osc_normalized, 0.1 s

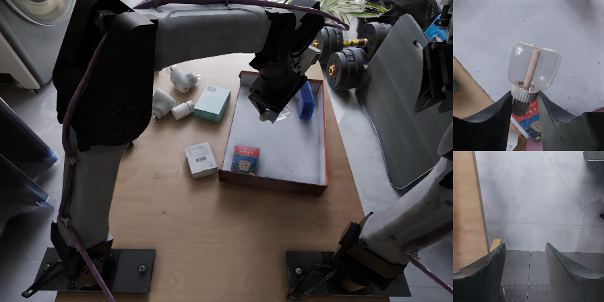R 273 -402 171, 40 0 -92, 0 -100 0, 44. L 320 -105 92, 31 -24 -92, -66 -75 -2, 28. Camera -107 -14 547, 58 1 -82, 1 -100 0

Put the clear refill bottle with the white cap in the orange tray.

[0.000, 0.000, 0.000, 0.000, 0.000, 0.000, -0.03, -0.008, -0.091, -0.063, 0.000, 0.003, -0.195, 1.00]
